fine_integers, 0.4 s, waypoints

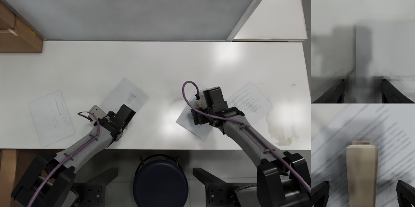R 335 -209 24, 24 7 -97, 28 -96 0, 75. L 291 211 15, 28 38 -88, 78 -62 -1, 40. Camera 203 -3 871, 19 0 -98, 0 -100 0
33536,-20863,2374,-30549,-4419,-3842,7518,29106,21072,1499,-25674,-12367,-6342,4018

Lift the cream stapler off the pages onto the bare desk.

33886,-20650,2387,-30390,-4657,-4108,7462,29126,21058,1512,-25677,-12371,-6348,4042
